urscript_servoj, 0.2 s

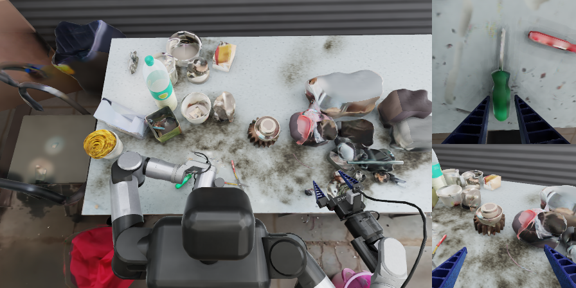R joints 75 -51 -52 -124 11 -42 -10, 242 -427 258, 90 34 -27, 36 -93 2, 103. L joints -75 34 -77 -120 70 87 -14, 209 24 18, 0 0 -100, 1 -100 0, 35. Camera 52 -25 1171, 33 1 -94, 0 -100 -1
servoj([1.3126, -0.8819, -0.9093, -2.1643, 0.1967, -0.7289, -0.1661]) # right
rq_move(0) # right
servoj([-1.3170, 0.5989, -1.3520, -2.0990, 1.2200, 1.5252, -0.2459]) # left
rq_move(170) # left

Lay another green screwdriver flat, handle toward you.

servoj([-1.3175, 0.5979, -1.3528, -2.1029, 1.2179, 1.5264, -0.2501]) # left
rq_move(169) # left
